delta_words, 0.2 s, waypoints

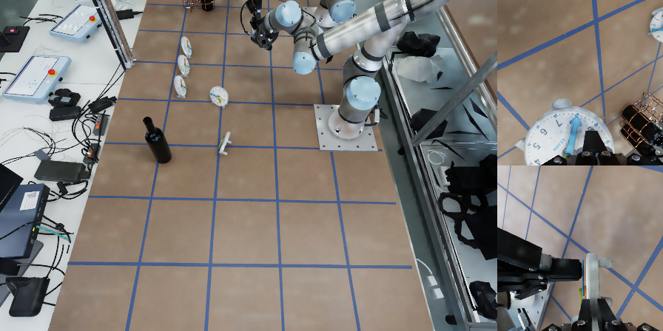R 70 775 1161, 28 72 -63, -32 69 65, 10. L 67 796 1103, -30 70 65, -85 -50 15, 0. Camera 1008, 3 88 48, 100 -4 0

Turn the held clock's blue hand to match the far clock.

R right 0 tipaway 0 close 9 L left 1 away 2 ccw 1 open 1
